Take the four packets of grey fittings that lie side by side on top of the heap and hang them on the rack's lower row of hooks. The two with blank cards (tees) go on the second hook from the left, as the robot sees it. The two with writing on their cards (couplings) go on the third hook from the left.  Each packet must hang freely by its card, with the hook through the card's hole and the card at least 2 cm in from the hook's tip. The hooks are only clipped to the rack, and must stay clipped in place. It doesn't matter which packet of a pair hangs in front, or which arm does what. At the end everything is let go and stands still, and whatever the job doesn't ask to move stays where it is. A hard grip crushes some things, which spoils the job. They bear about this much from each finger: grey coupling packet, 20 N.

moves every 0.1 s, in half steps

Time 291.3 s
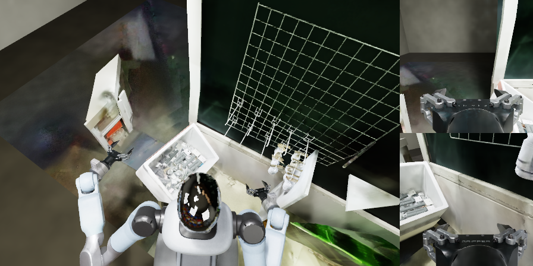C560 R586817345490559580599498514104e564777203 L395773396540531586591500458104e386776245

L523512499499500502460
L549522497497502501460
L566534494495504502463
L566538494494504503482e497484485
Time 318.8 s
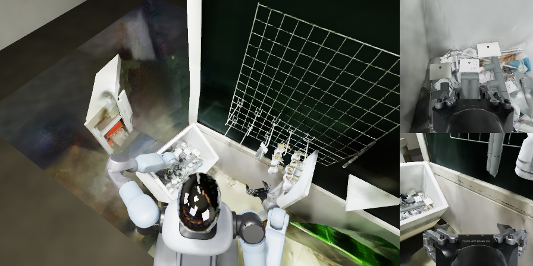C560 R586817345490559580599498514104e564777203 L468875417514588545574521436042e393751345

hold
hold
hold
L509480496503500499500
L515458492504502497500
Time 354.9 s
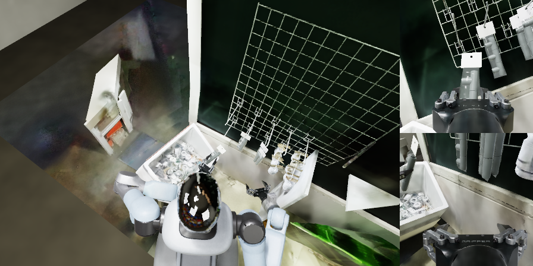C560 R586817345490559580599498514104e564777203 L528797386553496585582529451043e400778333

L558418467524504481500
L560416473523504483500
L561416474519502485500e549546488
L550432483512500490500e540542480
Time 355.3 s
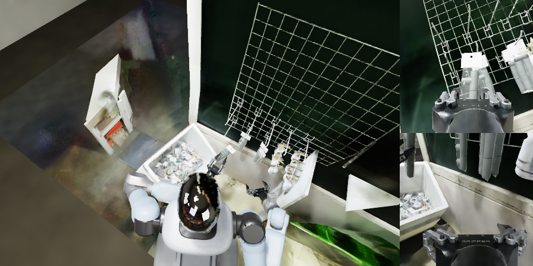C560 R586817345490559580599498514104e564777203 L541779380553477581584527453043e409784333

L536456492504500493500
L517476498
L505492498
hold
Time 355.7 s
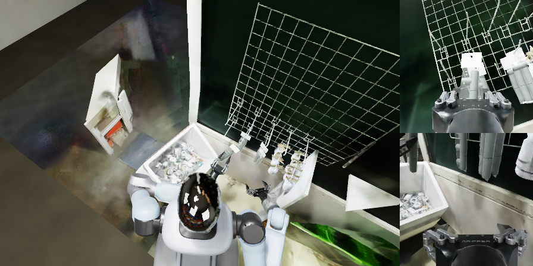C560 R586817345490559580599498514104e564777203 L544775379553475581584526453043e413787333

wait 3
L505484498
L513468498
L517464498
L517472502e514510496
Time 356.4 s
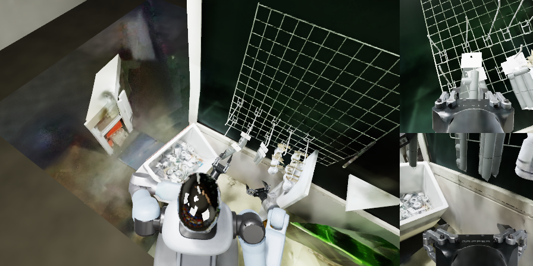C560 R586817345490559580599498514104e564777203 L546770379553475581584526453043e415787334

L513488505e509512491
L509498505
L508504506
L509506509
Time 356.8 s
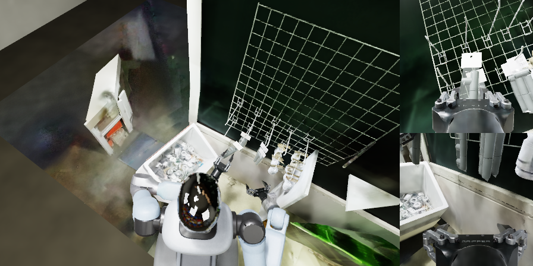C560 R586817345490559580599498514104e564777203 L548769381553475581584526453043e417789333

L511506510
L511506510
L508504506
L504502502
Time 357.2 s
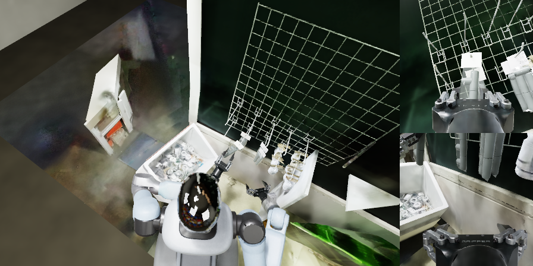C560 R586817345490559580599498514104e564777203 L550770382553475581584526453043e418789334

hold
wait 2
L508504506498498499500
L514506512499498497500
L514508516499496497500
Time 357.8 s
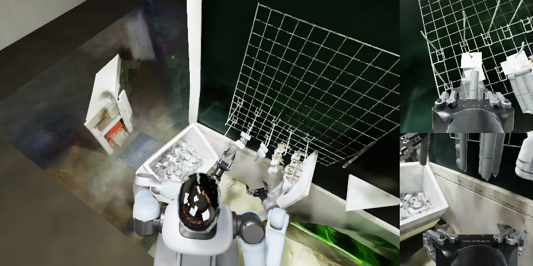C560 R586817345490559580599498514104e564777203 L552771383552474582585525454043e421790334

L513512518499494497500
L513510518497494496500
L511510517
L508508515499498497500
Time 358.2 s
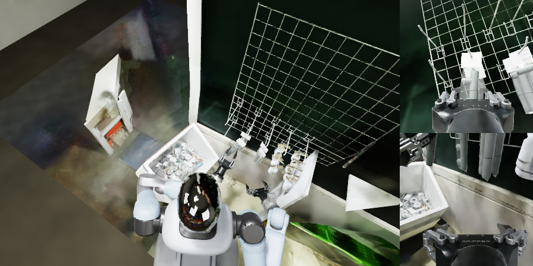C560 R586817345490559580599498514104e564777203 L554772387549474583587523456043e425792334

L507508513499498497500e514514487
L508506511499496497500e516516486
L508508511
L508506511499496497500
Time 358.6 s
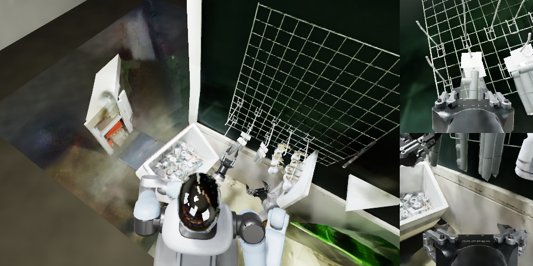C560 R586817345490559580599498514104e564777203 L556773389547474584588521457043e428793332

L503504508
hold
hold
hold
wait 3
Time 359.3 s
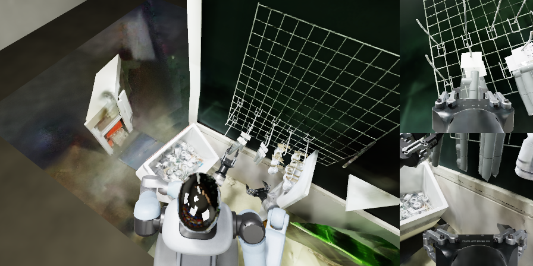C560 R586817345490559580599498514104e564777203 L556774390546474585588521458043e429794332

L500502500500500500514
L500502500500500500515
L500500500500500500511
hold
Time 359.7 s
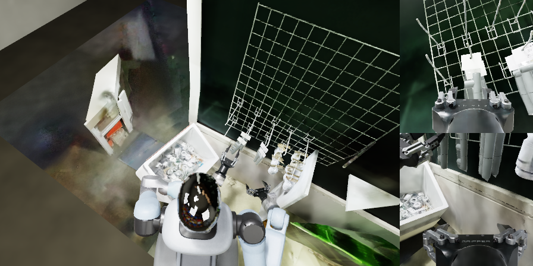C560 R586817345490559580599498514104e564777203 L556774390546474585589520458056e429794332

hold
hold
hold
L483512477
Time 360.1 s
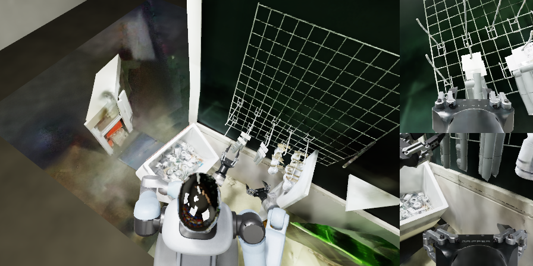C560 R586817345490559580599498514104e564777203 L555774389546473585589520459056e428794332

L464522456
L470526459
L467526469e461510466
L458526476e455510461
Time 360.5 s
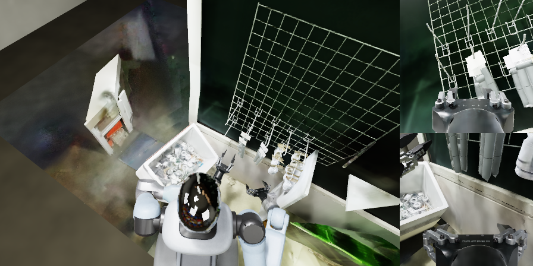C560 R586817345490559580599498514104e564777203 L548778382546473585589521459056e422795327

L458534480
L479516489
L483512493
L479512493
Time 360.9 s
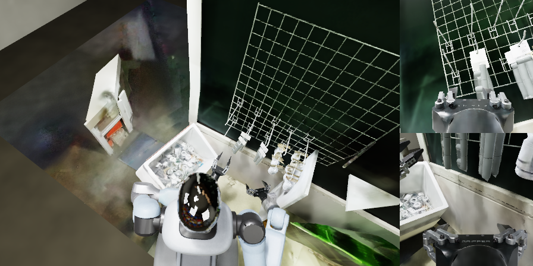C560 R586817345490559580599498514104e564777203 L543782381546473585589520459056e416796323

L478516495e475502478
L483514493e480504478
L486512497
L488508498
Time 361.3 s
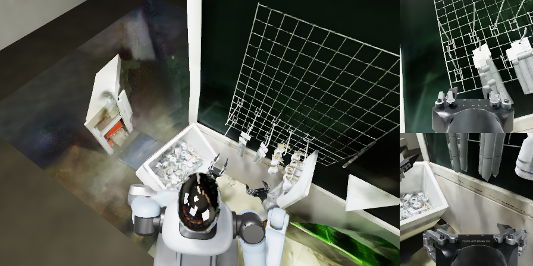C560 R586817345490559580599498514104e564777203 L539784380546473585589520458056e413796320

L488508496
L488508496
L488508496
L493506496e490502488
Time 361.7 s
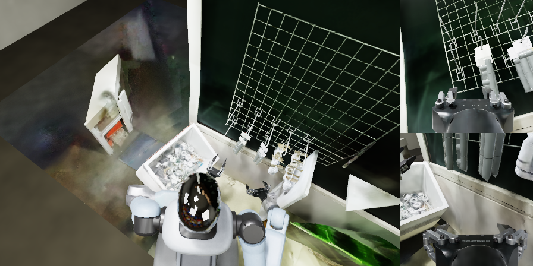C560 R586817345490559580599498514104e564777203 L537785380546473585589521459056e411795319

L499504497e495504488
hold
hold
hold
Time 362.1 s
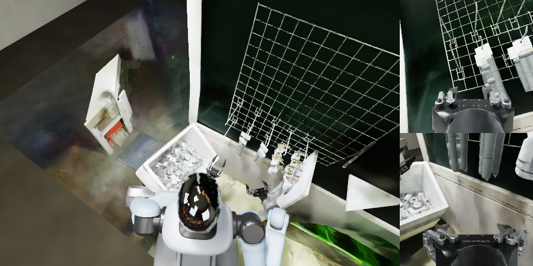C560 R586817345490559580599498514104e564777203 L536786379546474585589520459056e411796318

hold
hold
hold
hold
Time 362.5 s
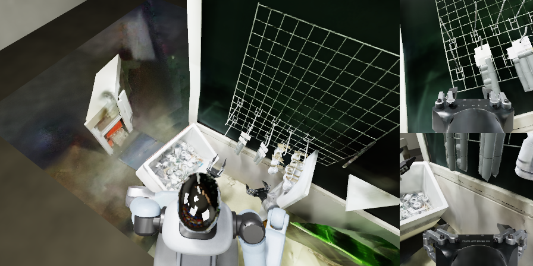C560 R586817345490559580599498514104e564777203 L537786379546474585589520458056e411796318

hold
hold
hold
hold
